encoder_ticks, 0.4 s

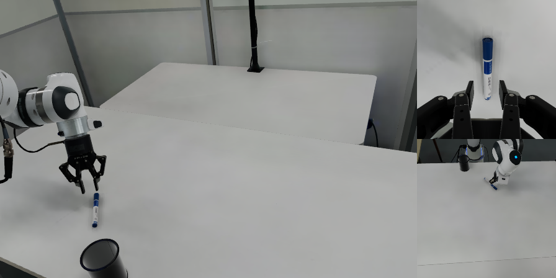R joints 9 12 16 -111 -9 103 -14, 468 182 72, -28 -23 -93, 69 -73 -3, 38. Camera -1 -617 735, 68 48 -55, 50 -86 -13
2154,2189,2227,782,1941,3223,1888,38

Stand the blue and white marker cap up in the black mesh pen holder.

2158,2191,2228,773,1924,3252,1898,48
